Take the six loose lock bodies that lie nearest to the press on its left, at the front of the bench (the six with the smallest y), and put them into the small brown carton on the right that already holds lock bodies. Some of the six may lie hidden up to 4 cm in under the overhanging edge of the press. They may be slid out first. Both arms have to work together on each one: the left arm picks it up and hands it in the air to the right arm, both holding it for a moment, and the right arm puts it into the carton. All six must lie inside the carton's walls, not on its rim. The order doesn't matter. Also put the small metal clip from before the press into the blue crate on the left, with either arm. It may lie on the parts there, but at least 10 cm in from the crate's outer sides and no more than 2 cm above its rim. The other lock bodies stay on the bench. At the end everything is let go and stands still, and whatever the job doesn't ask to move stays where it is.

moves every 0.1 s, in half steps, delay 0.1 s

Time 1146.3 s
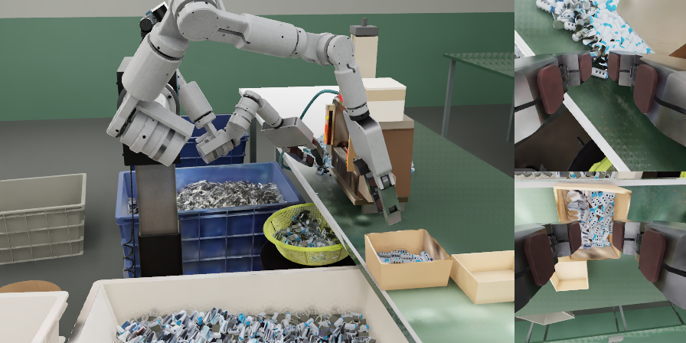C520 R587653578533593513485492598052e474528541 L560683767554568550581475447032e475661770

L500500500500500500509
L502502500500500500480
L502504502500500500481
L506508511
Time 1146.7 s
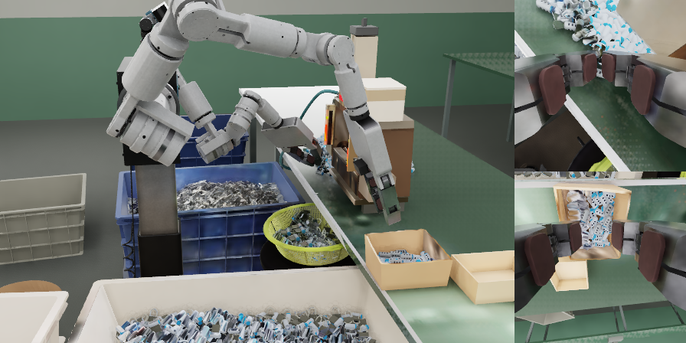C520 R587653578533593513485492598052e474528541 L560683767554568550581475447019e475661771

L509514520
L509518522e487516506
L511518522e485516504
L508516515
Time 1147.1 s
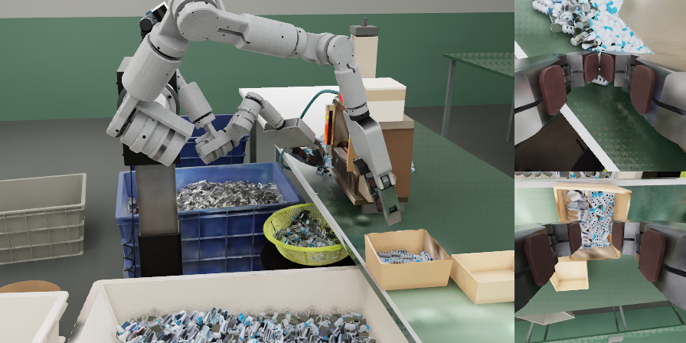C520 R587653578533593513485492598053e474528541 L563685771555568549581474447018e474662773

L505514507
L506514503
L502512502
L498510502e488510488
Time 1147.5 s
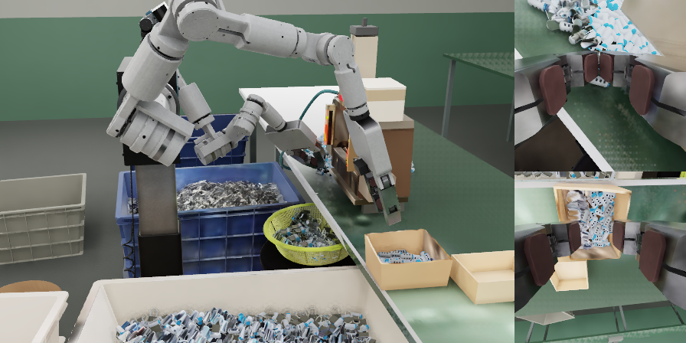C520 R587653578533593513485492598053e474528541 L564687772555568549580474446018e472664774

L498510500e488510486
L498510500
L498510502
L500512502
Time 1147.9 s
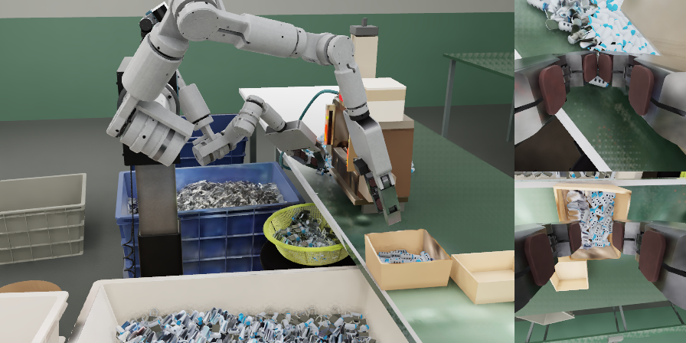C520 R587653578533593513485492598052e474528541 L564687771555567549580472447018e471665772

L497512492
L500500500500500500500
L500500500500500500500
L500510498
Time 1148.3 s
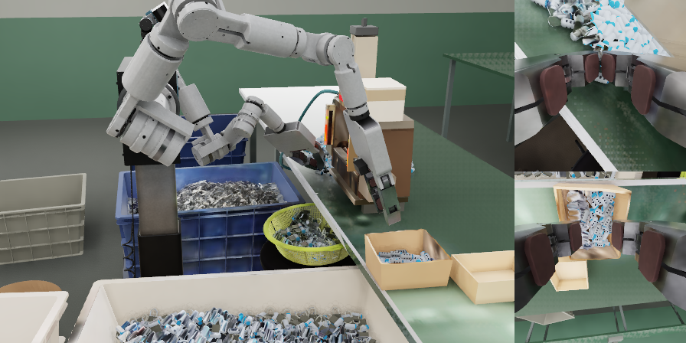C520 R587653578533593513485492598052e474528541 L563688771555567549580473447018e471665772

L498506500
hold
hold
hold
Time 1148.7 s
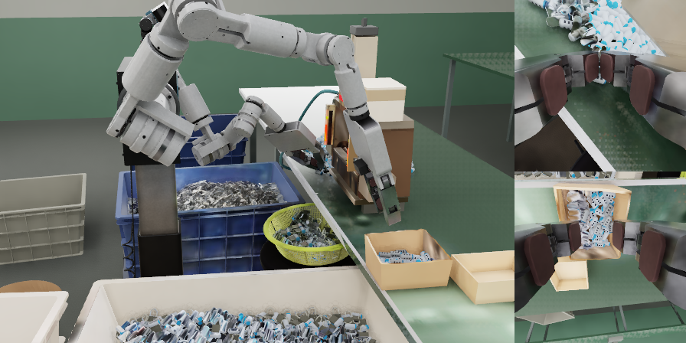C520 R587653578533593513485492598053e474528541 L564688771555567549580473447018e471665772

L498490502
L495478503
L494474501500500500520
L490476497500500500521
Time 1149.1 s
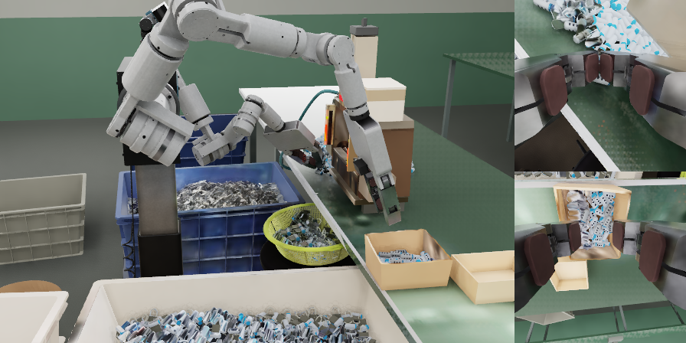C520 R587653578533593513485492598052e474528541 L562687772554568550581474447026e471665772

L489476494500500500505
L491480495
L496490497
hold
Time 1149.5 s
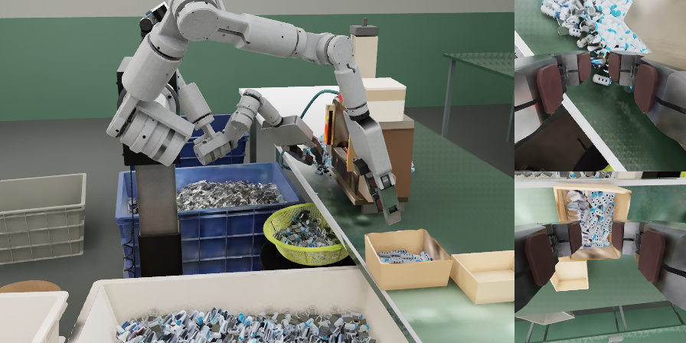C520 R587653578533593513485492598052e474528541 L560683771554568550581474448033e472663770

L500498500500500500507
hold
hold
hold
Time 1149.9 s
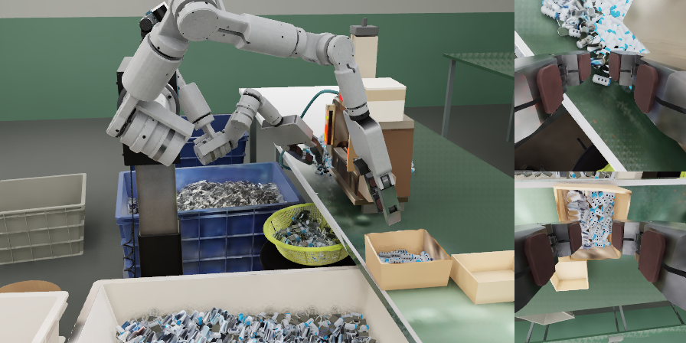C520 R587653578533593513485492598053e474528541 L560683771554568550581474448033e473663770

L500500500500500500508
hold
hold
hold
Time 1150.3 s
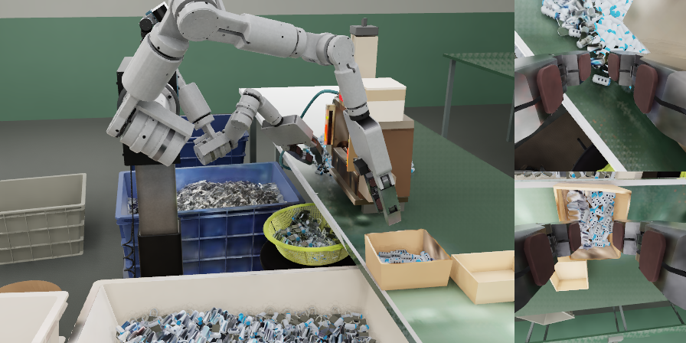C520 R587653578533593513485492598053e474528541 L560683771554568550581474448034e473663770

L500500500500500500507
hold
hold
hold
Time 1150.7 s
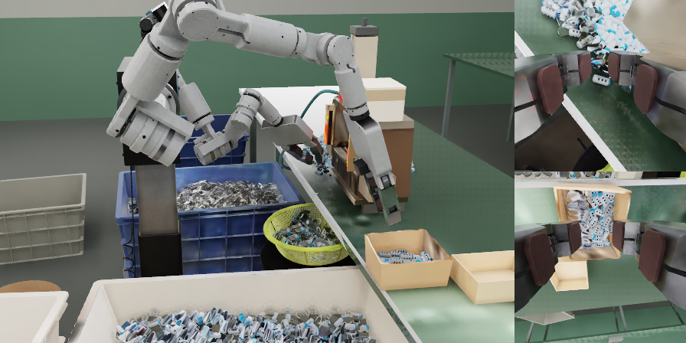C520 R587653578533593513485492598052e474528541 L560683771554568550581474448033e473663770

L500500500500500500508
hold
hold
L500500500500500500505
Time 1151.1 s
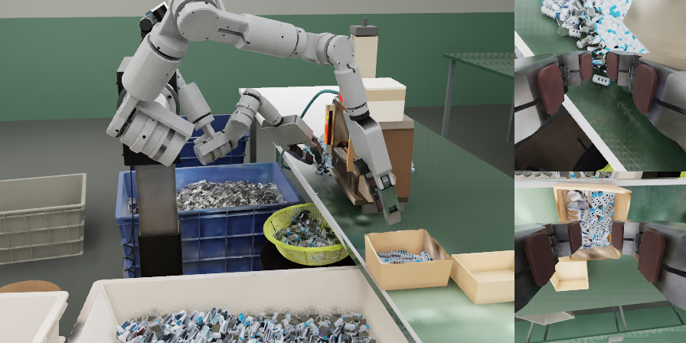C520 R587653578533593513485492598052e474528541 L560683771554568550581474448034e473663770

L500500500500500500505
hold
hold
L500500500500500500507
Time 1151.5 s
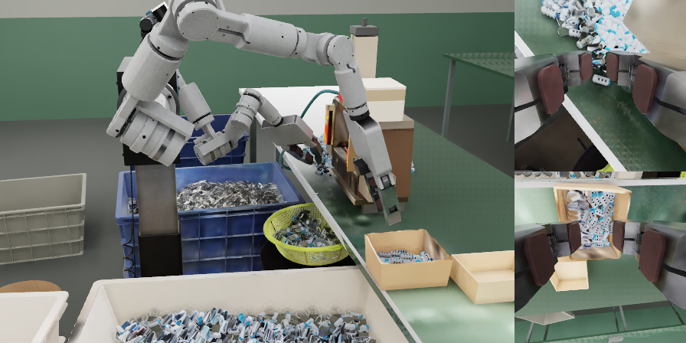C520 R587653578533593513485492598053e474528541 L560683771554568550581474448035e473663770

hold
hold
hold
L500500500500500500507
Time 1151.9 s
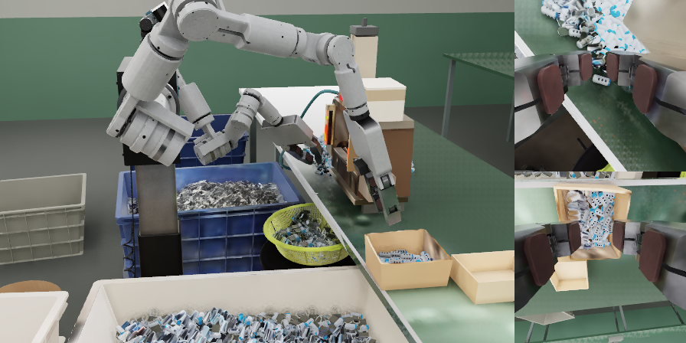C520 R587653578533593513485492598052e474528541 L560683771554568550581474448036e473663770

hold
hold
hold
L500500500500500500509
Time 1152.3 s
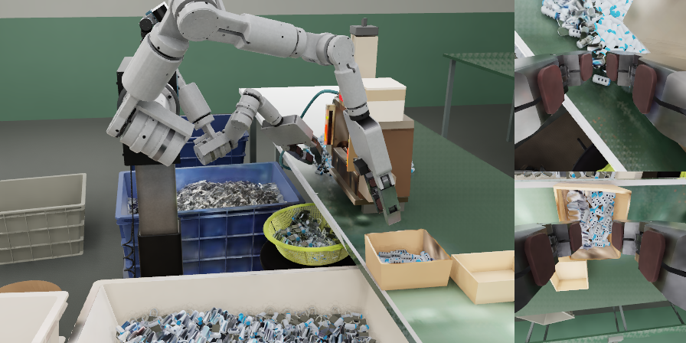C520 R587653578533593513485492598052e474528541 L560683771554568550581474448035e473663770

hold
hold
hold
L500500500500500500505
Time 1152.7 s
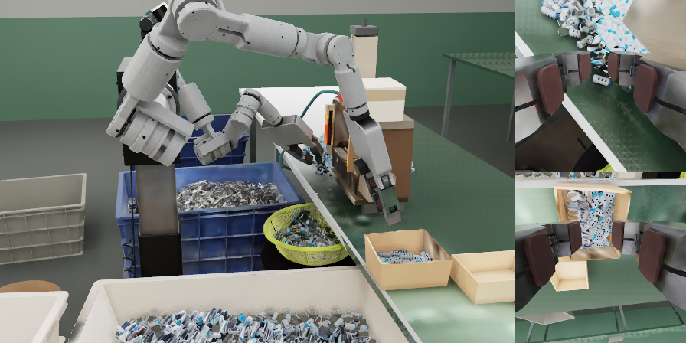C520 R587653578533593513485492598053e474528541 L560683771554568550581474448038e473663770

hold
hold
hold
L500500500500500500508
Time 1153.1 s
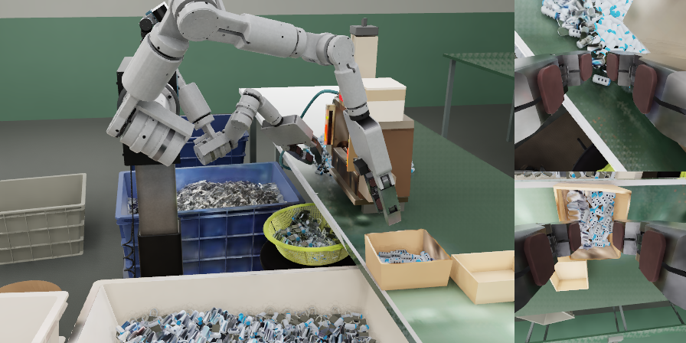C520 R587653578533593513485492598053e474528541 L560683771554568550581474448036e473663770

hold
hold
L500500500500500500508
hold
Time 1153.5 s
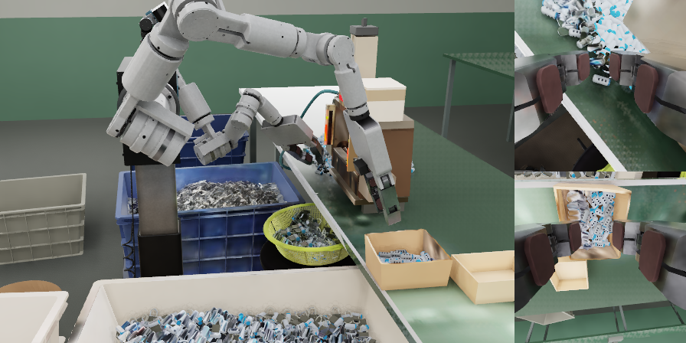C520 R587653578533593513485492598052e474528541 L560683771554568550581474448040e473663770

hold
hold
L502502500503502496508
L504506501505502495500
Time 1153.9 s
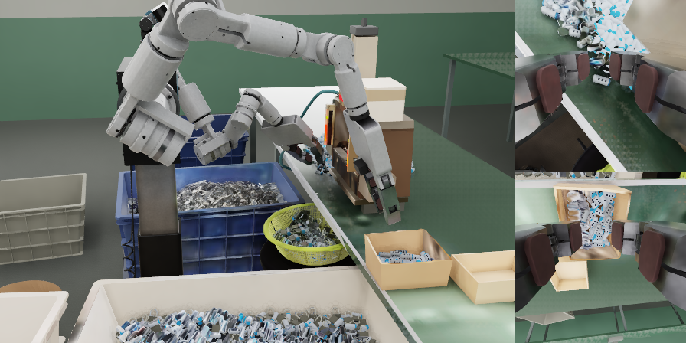C520 R587653578533593513485492598052e474528541 L560682771555567550581474447040e473663770

L504508501505502497500
L504506501505504497500
L504504501505502495508e480518497
L504506501505502495500e477520493
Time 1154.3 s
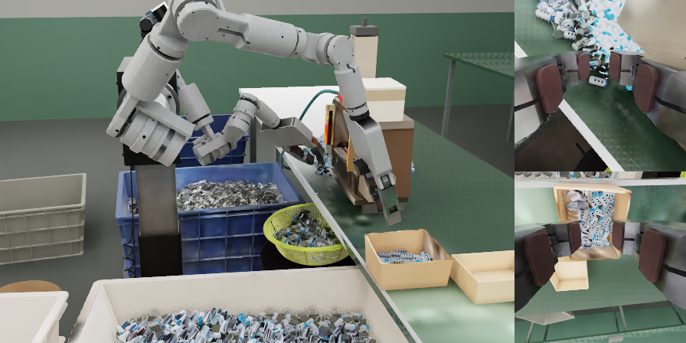C520 R587653578533593513485492598053e474528541 L561682771558564551579473445040e471665771

L502508500
L502504500502502498500
L502500500511504494507
L502500502518508488500e462534509
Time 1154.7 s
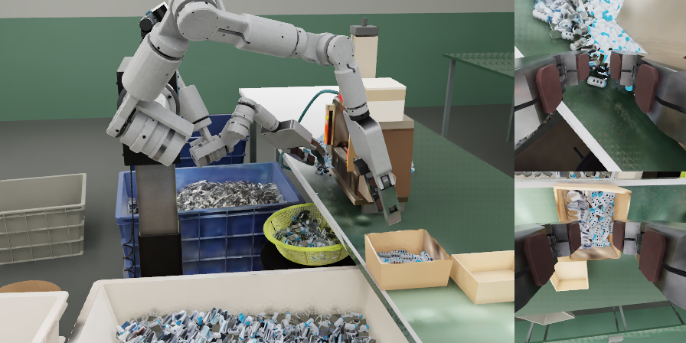C520 R587653578533593513485492598053e474528541 L562683771560561552577472443040e468668771

L498496502520510489500e439548491
L492496499520508489500
L494498497509504493506
L496504497
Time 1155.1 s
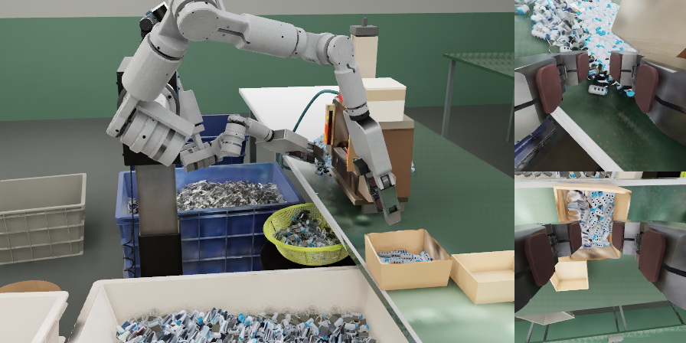C520 R587653578533593513485492598052e474528541 L562682772567549556572474435040e459675771

L498500498
L500500498502500500506
hold
Le492506497
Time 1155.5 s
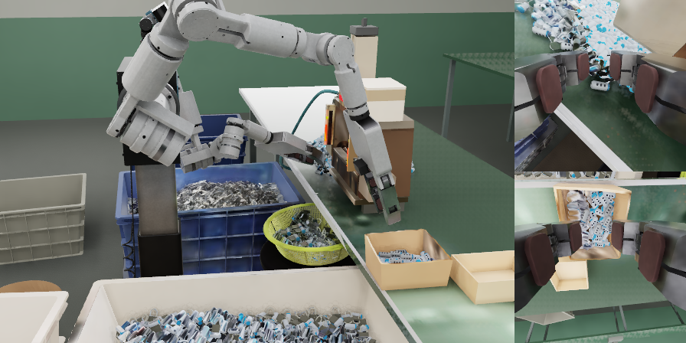C520 R587653578533593513485492598052e474528541 L561683771567549556572475435038e457676770

Le492506497
L498502500500500500507
hold
hold
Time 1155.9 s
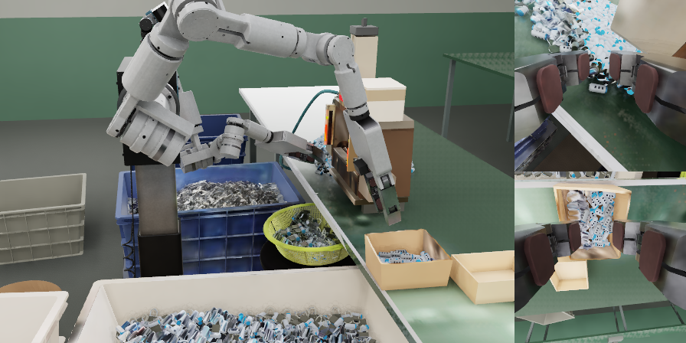C520 R587653578533593513485492598053e474528541 L562681771568548556571475435036e457676770

hold
L500500500500500500507
hold
hold
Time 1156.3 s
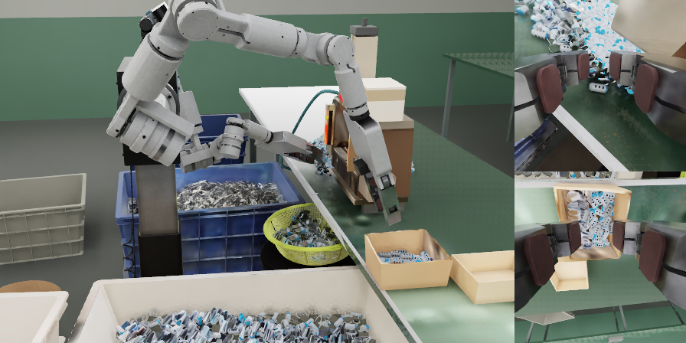C520 R587653578533593513485492598052e474528541 L562682771568548556571475435036e457676770

hold
L500500500500500500505
hold
hold
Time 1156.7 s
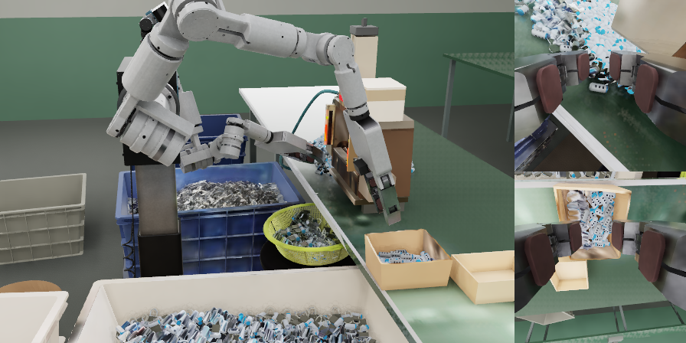C520 R587653578533593513485492598051e474528541 L562682771568548556571475435037e457676770

hold
L500498500500500500509
hold
hold
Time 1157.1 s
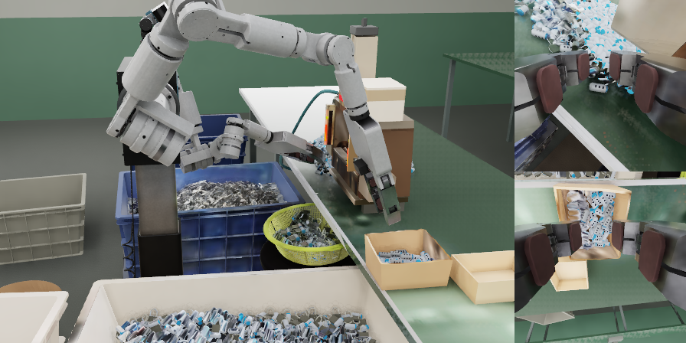C520 R587653578533593513485492598053e474528541 L562682771568548556571475434036e457676770

hold
L500500500500500500507
hold
hold
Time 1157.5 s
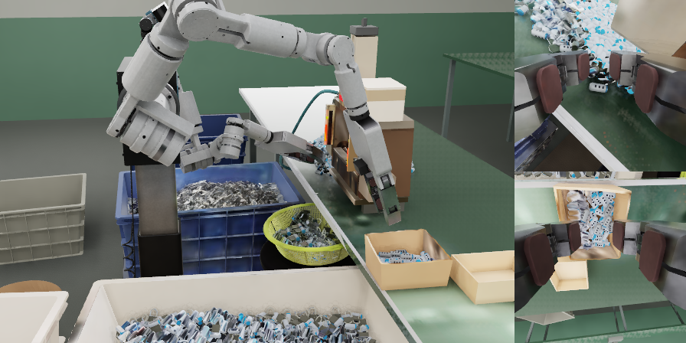C520 R587653578533593513485492598053e474528541 L562682771568548556571475434036e457676770

hold
hold
hold
hold
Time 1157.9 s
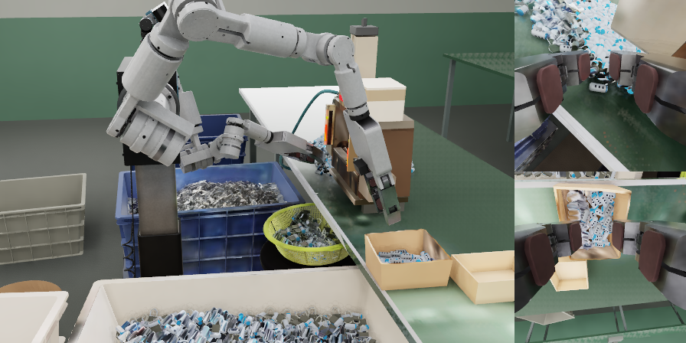C520 R587653578533593513485492598051e474528541 L562682771568548556571475434035e457676770

L500500498500500500506
hold
hold
hold
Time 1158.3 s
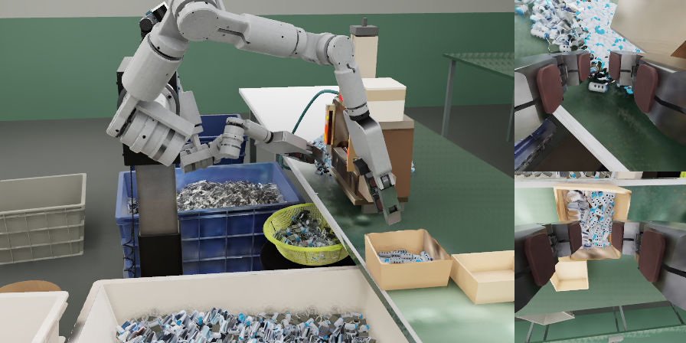C520 R587653578533593513485492598052e474528541 L562682771568548556571475434034e457676770

L500500500500500500507
hold
hold
hold
